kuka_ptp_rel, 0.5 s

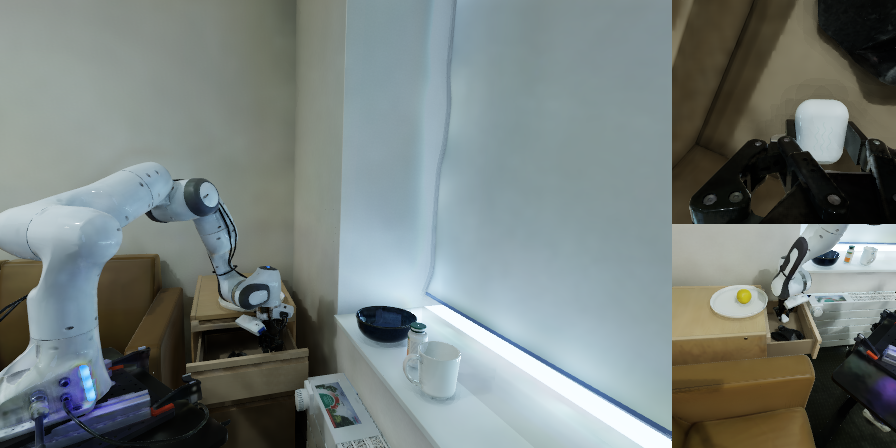R joints 21 68 -12 -92 26 158 0, 614 102 45, 0 0 -100, 15 99 0, 45. Camera -207 -846 709, 78 61 -13, 62 -79 0

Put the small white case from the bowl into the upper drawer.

PTP_REL {A1 -0.12, A2 -0.19, A3 0.09, A4 -0.16, A5 -0.03, A6 -0.03, A7 -0.10}
GRIP(59.5)
